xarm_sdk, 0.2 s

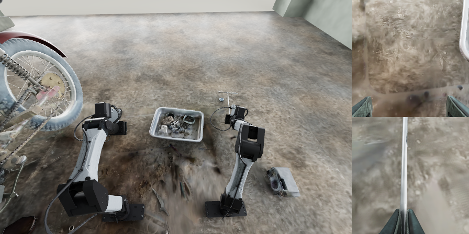R 555 -416 41, 74 -14 -66, -18 -98 0, 7. L 357 283 228, 52 -1 -85, -1 -100 1, 63. Camera -101 -7 892, 62 -2 -78, -3 -100 -1
right.set_servo_cartesian([555.4, -416.2, 41.4, 179.8, -48.5, -10.5])
right.set_gripper_position(58)
left.set_servo_cartesian([357.5, 282.5, 227.7, 179.6, -31.2, -0.2])
left.set_gripper_position(544)

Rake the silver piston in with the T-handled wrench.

right.set_servo_cartesian([561.6, -416.5, 71.2, 178.7, -52.7, -10.6])
right.set_gripper_position(0)
left.set_servo_cartesian([357.6, 282.5, 228.0, 179.6, -31.3, -0.2])
left.set_gripper_position(543)
